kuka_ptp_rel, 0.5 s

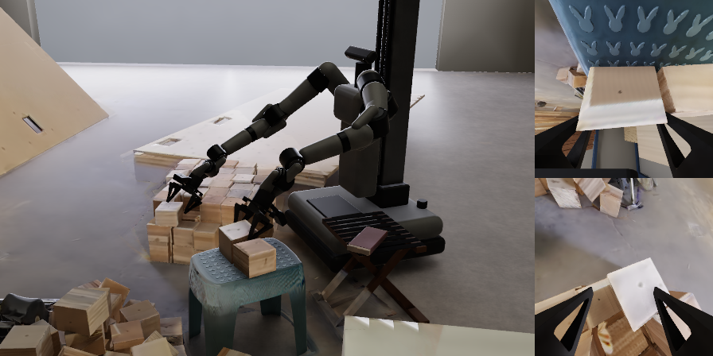R joints -45 9 -38 -38 16 21 -16, 672 -149 237, 65 21 -73, 56 -78 27, 90. L joints -56 56 -55 -74 -88 -32 -21, 572 407 362, 61 17 -78, -22 98 5, 87. Camera 972 1779 1050, -31 -89 -34, -95 33 0

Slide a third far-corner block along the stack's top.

R: PTP_REL {A1 7.05, A2 -8.62, A3 24.61, A4 2.21, A5 -26.06, A6 -3.16, A7 -2.63}
L: PTP_REL {A1 -1.26, A2 1.45, A3 -0.42, A4 -1.98, A5 1.65, A6 -0.81, A7 -1.08}
L: GRIP(89.5)
